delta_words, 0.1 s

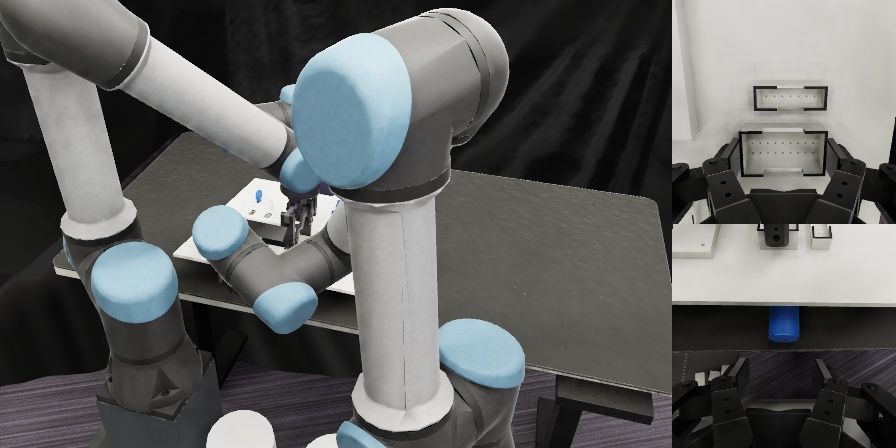R -116 780 865, 15 87 48, 95 1 -31, 52. L -71 773 1021, -5 99 -16, -30 -16 -94, 64. Camera 840, 0 58 81, 100 0 0

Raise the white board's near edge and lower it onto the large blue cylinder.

R right 0 tipaway 0 open 1 L left 1 down 6 near 3 tipaway 1 close 40
